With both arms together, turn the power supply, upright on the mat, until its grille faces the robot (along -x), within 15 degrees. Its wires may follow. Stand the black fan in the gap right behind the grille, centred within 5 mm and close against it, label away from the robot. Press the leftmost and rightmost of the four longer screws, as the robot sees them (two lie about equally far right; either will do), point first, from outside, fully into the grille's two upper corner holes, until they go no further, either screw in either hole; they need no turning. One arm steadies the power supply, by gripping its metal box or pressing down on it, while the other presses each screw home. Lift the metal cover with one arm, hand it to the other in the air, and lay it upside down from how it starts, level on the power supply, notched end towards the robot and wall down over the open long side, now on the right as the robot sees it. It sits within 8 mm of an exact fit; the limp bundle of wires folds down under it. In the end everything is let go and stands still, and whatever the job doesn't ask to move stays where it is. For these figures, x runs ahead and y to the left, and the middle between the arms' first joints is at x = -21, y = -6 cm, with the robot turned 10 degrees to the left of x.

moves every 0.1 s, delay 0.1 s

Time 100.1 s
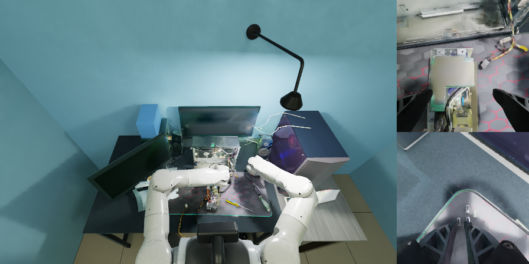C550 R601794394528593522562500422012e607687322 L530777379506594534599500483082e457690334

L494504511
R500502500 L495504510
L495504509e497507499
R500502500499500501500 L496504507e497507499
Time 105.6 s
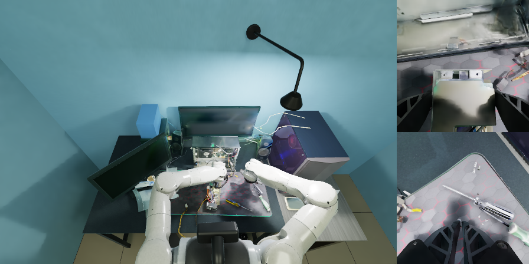C550 R580775375518596523580500440005e617676311 L527786388506594534599500483068e460696334

R490501489500497500497 L500500500500500500460
R490501489499497500497 L500500500500500500460
R490502489499497500497 L500500500500500500460
R490502489500497500497
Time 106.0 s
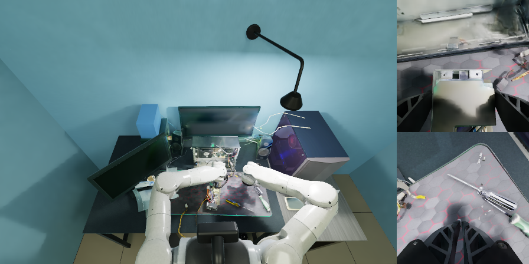C550 R576775371516596524583500444005e617676311 L527786388506594534599500483068e460696334

R491501490
R491501490499498500497
R491501490499497500497
R489501489499497500497
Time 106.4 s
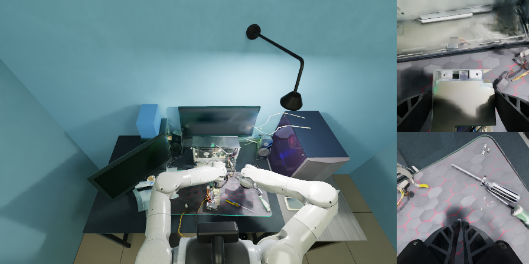C550 R572776367515596524585500447005e617676311 L527786388506594534599500483068e460696334

R490501489500497500497
R490502489500497500497
R490502489499497500497
R489502489499497500497
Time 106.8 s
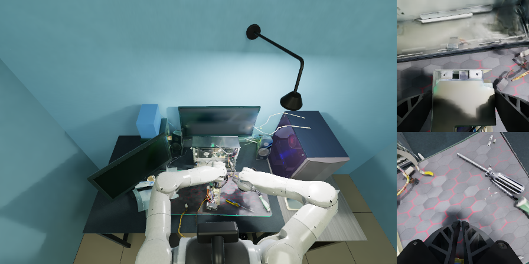C550 R567776364513596524587500451005e616676311 L527786388506594534599500483068e460696334

R491502489499497500497
R491502489500497500497
R490502489500497499497
R489502488500497499497
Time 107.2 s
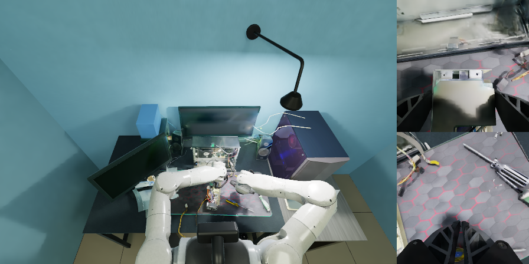C550 R563776360512596525589500454005e616676312 L527786388506594534599500483068e460696334

R490502489500497500497
R490502488499497500497
R489503488499497500497
R489502488500497500497
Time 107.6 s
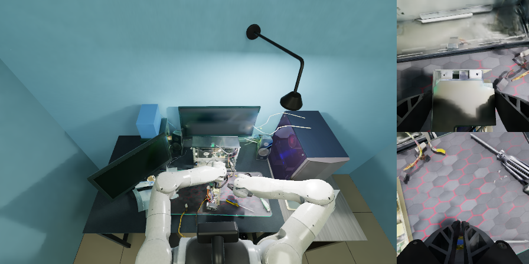C550 R559777356511596525591500458005e614675313 L527786388506594534599500483068e460696334

R491502490
R491502490500497499497
R490502489500497499497
R489502488500497500497
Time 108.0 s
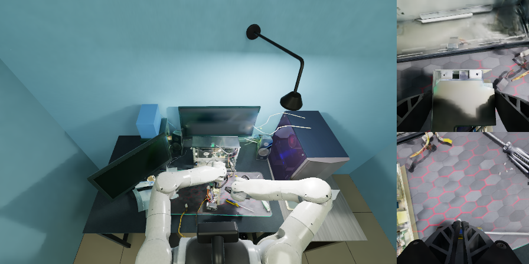C550 R555777352511596526592500461004e613676315 L527786388506594534599500483068e460696334

R489502489501497500497
R489501489501497500497
R489502488500497499498
R490502488500497499500e489495508
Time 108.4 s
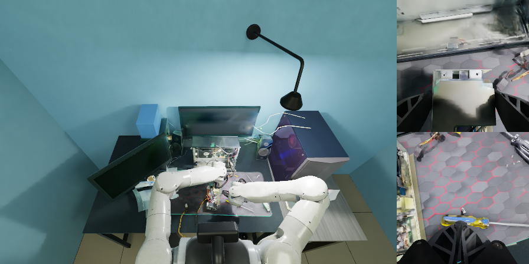C550 R550778347510596528594500466000e610675318 L527786388506594534599500483068e460696334

R491502490500497500500e490494507
R500500500500500500500
R500500500500500500500
hold
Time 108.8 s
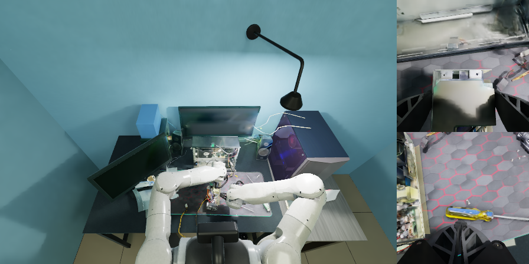C550 R548778346509596528594501467000e608674319 L527786388506594534599500483068e460696334

R499501498
hold
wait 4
R503504504496495500514
R505508507493490500510
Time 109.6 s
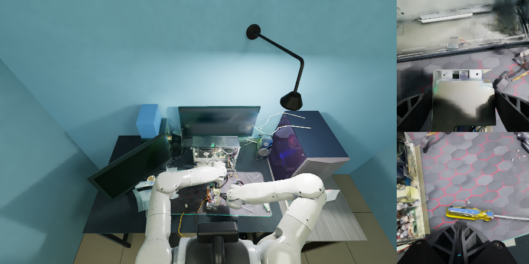C550 R548779346507596526596500472003e608674319 L527786388506594534599500483068e460696334

R508507510494492500507
R508507510493491500500
R508508510492490500500
R507507510494492500500
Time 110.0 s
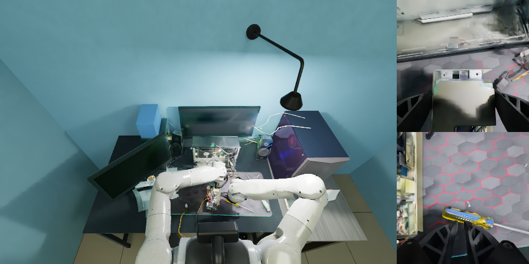C550 R550782349504599516599498486011e609674318 L527786388506594534599500483068e460696334

R507507509493491500500
R507508509492489500500
R507508511494491500500
R506508508494493500500e490496507
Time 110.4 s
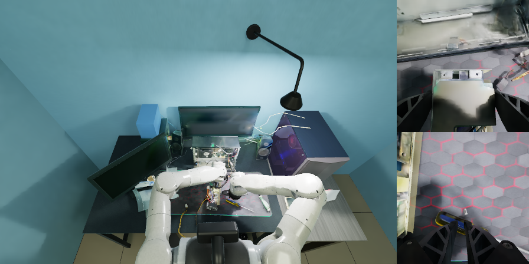C550 R553786352501600505600499502011e607674320 L527786388506594534599500483068e460696334

R505508506494493500500e488495507
R506507508496494500500
R505505506497496500500
R503506502
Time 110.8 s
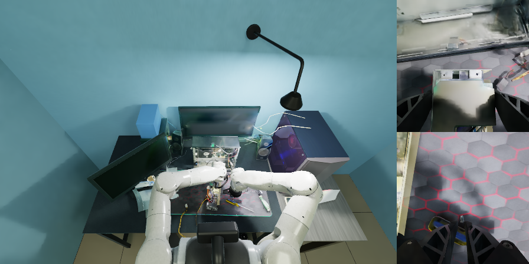C550 R554788354500600499600500510011e604674322 L527786388506594534599500483068e460696334

R502507501499499499500e491497505
R501507500e490495505
R502505502
R501505502500499500500
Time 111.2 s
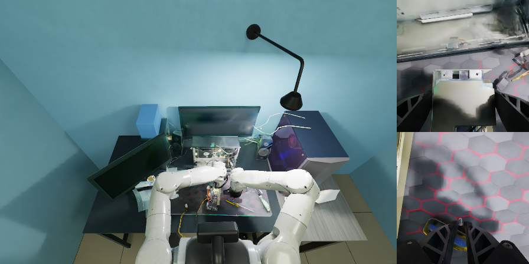C550 R554791354501600498599499511011e602674324 L527786388506594534599500483068e460696334

R501505502
R501505500
R501504500e492495504
R501504500e491493504
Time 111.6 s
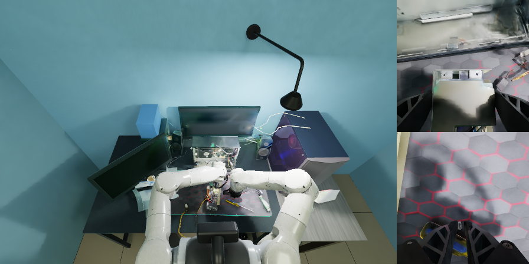C550 R554793353500600498599500512011e601674324 L527786388506594534599500483068e460696334

R502502502
R501502502500500500500
R500502502
R501502501
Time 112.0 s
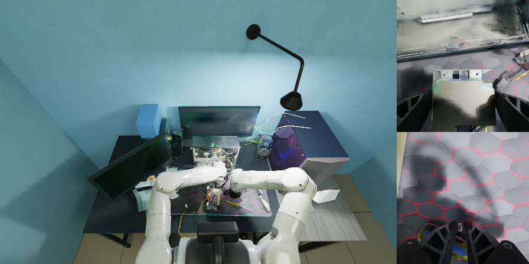C550 R554794354501600498599500512011e598673326 L527786388506594534599500483068e460696334

R501502500e493496503
R501503500499499500500e492495503
R502502502
R502502502
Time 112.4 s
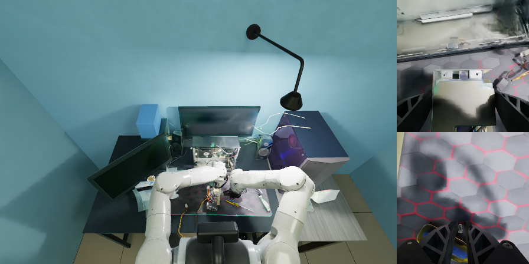C550 R555795354500600497599500513011e597672326 L527786388506594534599500483068e460696334

R501502501
R500502500
R500503501
R500503501e493497503
R501503501e494497503
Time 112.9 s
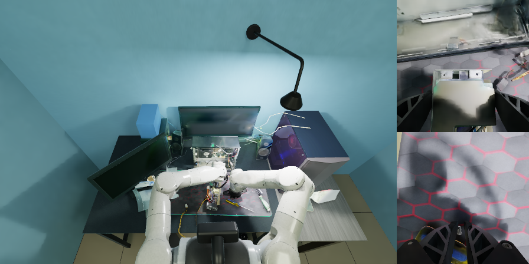C550 R554795354501600497599500513010e596672327 L527786388506594534599500483068e460696334

R501502501
R502502499
R502501499
R502501499
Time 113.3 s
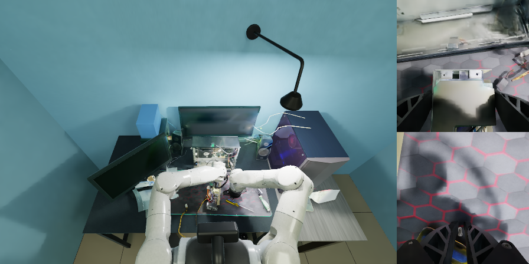C550 R554795354500600497599500513010e595672327 L527786388506594534599500483068e460696334

R502501499
R502501499
R502501499
R501500499499500500490
R501500499499500500490
R502499499
R501498500
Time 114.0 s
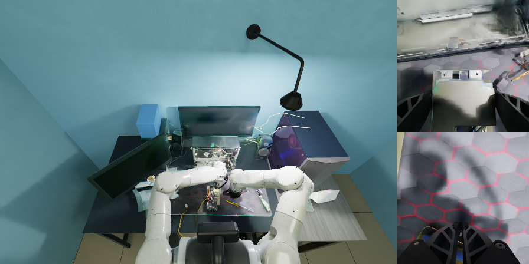C550 R554795354500600497599500513003e596672327 L527786388506594534599500483068e460696334

R502498500501501499500
R501498501501502500499
R504498503502508501499
R507498505504513500499
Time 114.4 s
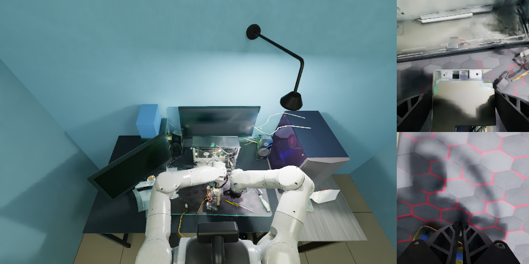C550 R556795354500600498600500508003e597672326 L527786388506594534599500483068e460696334

R507498504503511500499
R505498503502509501499
R506499504503510500499
R506499504503510500499
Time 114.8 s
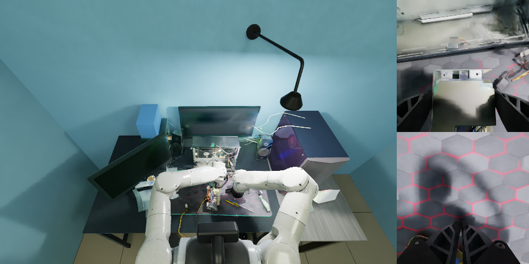C550 R559795356501600503599499490003e600672324 L527786388506594534599500483068e460696334

R503498502502507501499
R502498502501504501499
R501499502501502500499
R500500502e507506497
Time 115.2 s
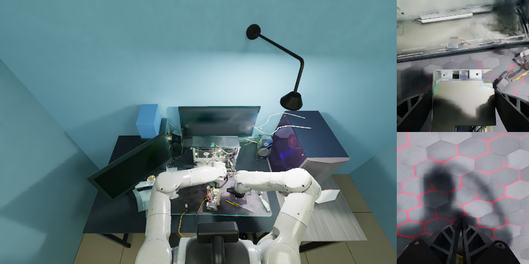C550 R560795356501600505599500485003e602672323 L527786388506594534599500483068e460696334

R499501501e507508497
R497500499500501501514
R498499500500500501509
R498500500500500501505
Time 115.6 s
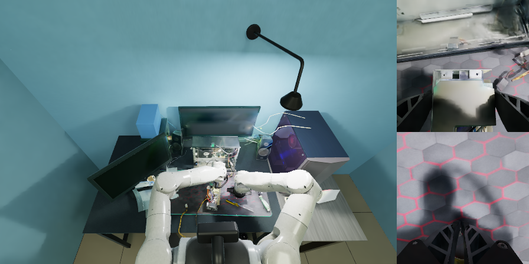C550 R561795357502600505599499484012e603674323 L527786388506594534599500483068e460696334

R498500500
hold
hold
R499496500505500500500
R499492500510500499500
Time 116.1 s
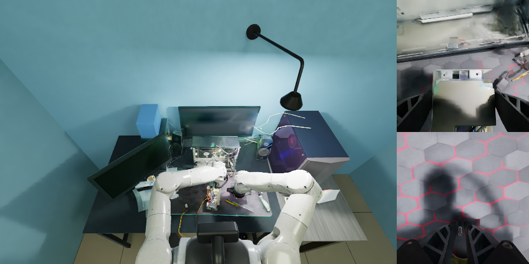C550 R560795357502599511599500484011e604673322 L527786388506594534599500483068e460696334

R500492497511500498500
R500494495511500498500
R500497495508500499500
R500498495505500499500
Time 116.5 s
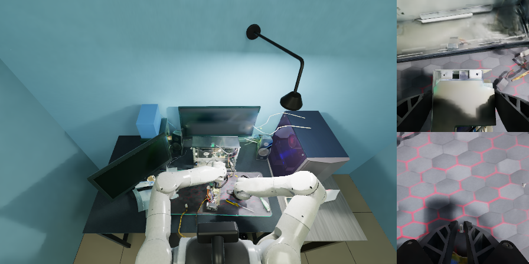C550 R560793356504597523599500484011e606672320 L527786388506594534599500483068e460696334

R501498498504500499500
R501498497504499499500
R501499498504500499500
R501499497504500500500
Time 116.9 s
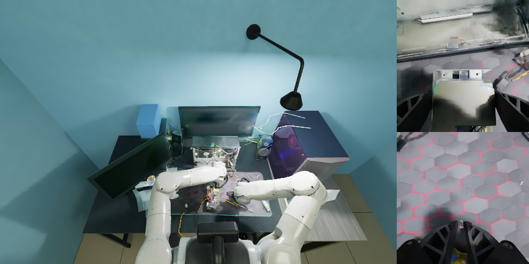C550 R560792355505596529599500484011e606672320 L527786388506594534599500483068e460696334

R501499497504500500500
R501499497504500499500e496496502
R501499498503500499500e494495503
R500499499
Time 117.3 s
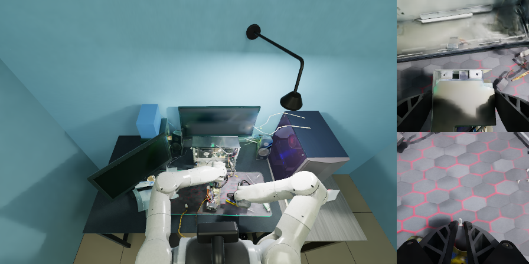C550 R560792354506594534599500484011e606671320 L527786388506594534599500483068e460696334

hold
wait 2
R500501501
R501502500
R501503500500499500500
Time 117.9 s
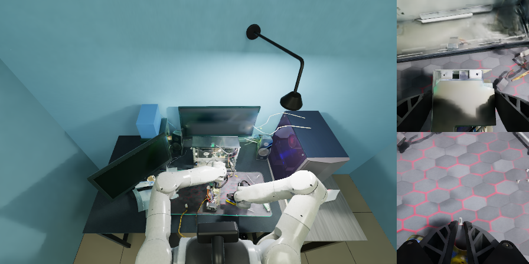C550 R560792354506594534599500484011e605671320 L527786388506594534599500483068e460696334

R501503501
R501504500500498500500
R501504500
R502504500e494497504
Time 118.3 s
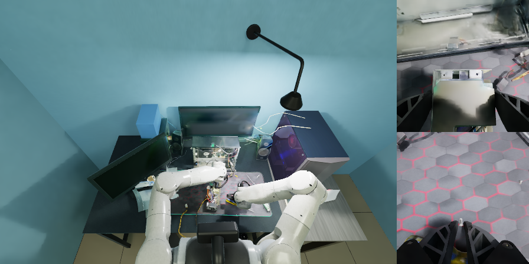C550 R560793354505594534599500486011e605671321 L527786388506594534599500483068e460696334

R501503500e493496504
R502502501500499499500
R501502501
R501503501500498500500
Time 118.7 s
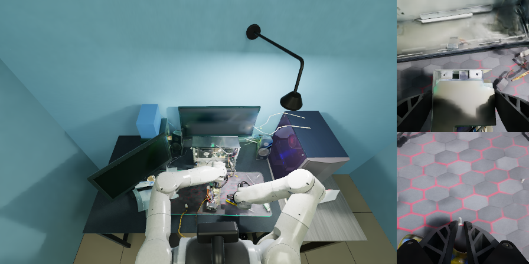C550 R560794354504594534599500487011e603671322 L527786388506594534599500483068e460696334

R501503501
R502504500
R501503500
Re495497503
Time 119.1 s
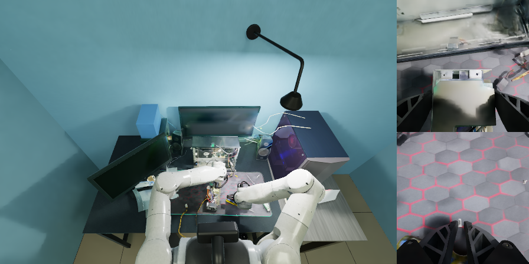C550 R560795354504594534599500488011e603671322 L527786388506594534599500483068e460696334

Re495496502
hold
hold
hold
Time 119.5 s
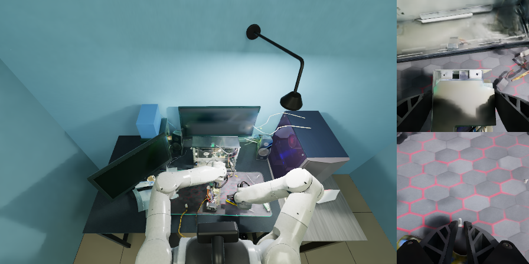C550 R560795354504594534599500488011e602670323 L527786388506594534599500483068e460696334

R501499501
R501497501
R500497501
hold
R499501499
R499502499
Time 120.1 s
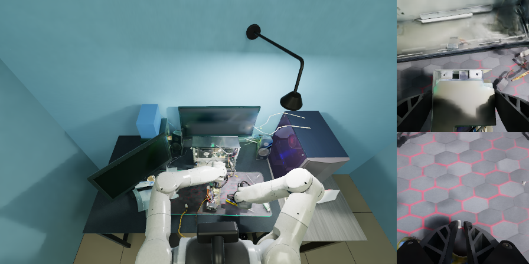C550 R561795354504594534599500488011e602670323 L527786388506594534599500483068e460696334

R499502500
Re495498503
Re495497502
hold
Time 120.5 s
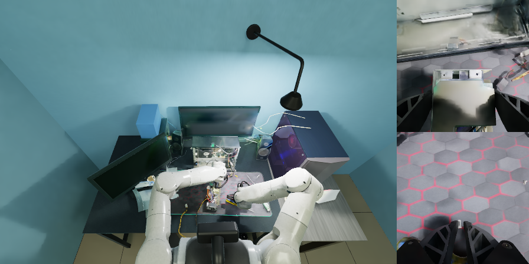C550 R560795355504594534599500488011e601670323 L527786388506594534599500483068e460696334

hold
hold
R500500500500500500490
R500500500500500500490
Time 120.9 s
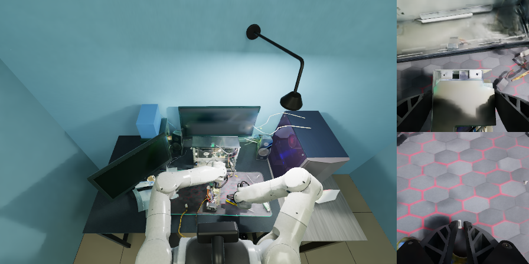C550 R560795355504594534599500488005e601669323 L527786388506594534599500483068e460696334

hold
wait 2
R499489498
R498479497
R489470492
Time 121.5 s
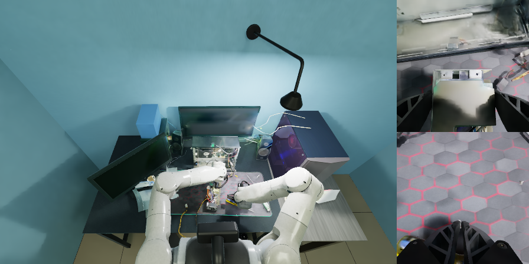C550 R561792354505594534599499488005e601667322 L527786388506594534599500483068e460696334

R482467487500501501497
R485479491
R492492498e505500497
R498498500e505504498
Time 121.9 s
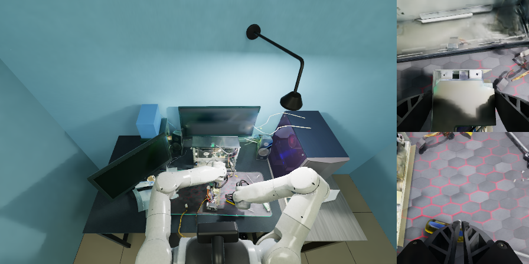C550 R557783351505594534599499487005e602662320 L527786388506594534599500483068e460696334

R497499499
R498500499
R498500499
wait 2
R495499496
R491498492
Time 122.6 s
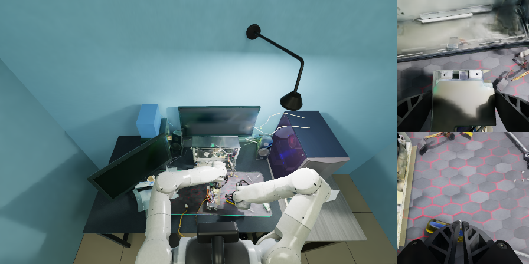C550 R556783350504594534599500487005e602663320 L527786388506594534599500483068e460696334

R489498490
R489499490501500499497
R488499490e498509505
R488499489e501511504
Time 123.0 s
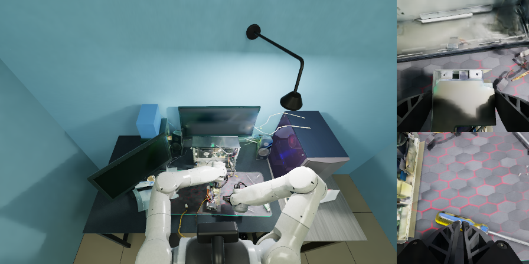C550 R551783346506594535599499487005e601664321 L527786388506594534599500483068e460696334

R488498490500501501497
R490498492
R490499491
R490499490
